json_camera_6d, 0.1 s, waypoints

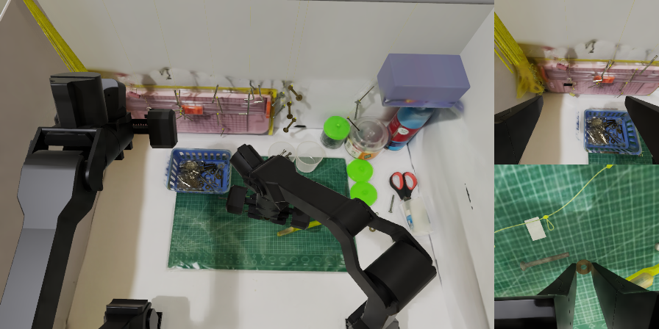R 48 127 793, 1 43 90, 97 21 -11, 13. L -210 -87 595, 0 -42 91, 100 1 0, 86. Camera 790, 0 -43 -90
{"right": {"position": [0.048, 0.127, 0.793], "rotation": [0.233, -0.878, 0.418, 0.972, 0.208, -0.105], "gripper": 0.013}, "left": {"position": [-0.210, -0.087, 0.595], "rotation": [0.004, -0.909, -0.416, 1.000, 0.005, -0.002], "gripper": 0.086}}

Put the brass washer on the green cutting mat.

{"right": {"position": [0.048, 0.128, 0.795], "rotation": [0.237, -0.877, 0.419, 0.971, 0.211, -0.108], "gripper": 0.011}, "left": {"position": [-0.209, -0.087, 0.595], "rotation": [0.005, -0.909, -0.416, 1.000, 0.006, -0.002], "gripper": 0.086}}
